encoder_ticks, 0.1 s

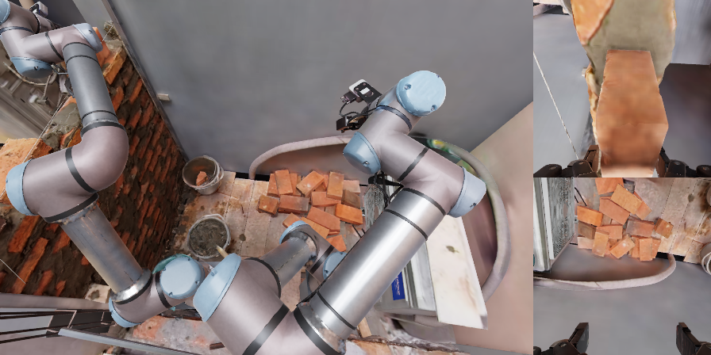R joints 45 -127 110 -94 -70 -41, 372 -292 1044, 50 -1 -87, -1 100 -1, 88. L joints 114 -54 42 -116 -109 24, 773 637 1059, 66 -7 -75, 10 100 0, 60. Camera -108 -19 1615, 49 0 -87, -2 -100 -1
2557,599,3295,979,1254,1579,88,3344,1437,2528,733,810,2321,60

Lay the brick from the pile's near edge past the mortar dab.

2557,599,3295,979,1254,1579,88,3349,1428,2516,754,807,2325,60
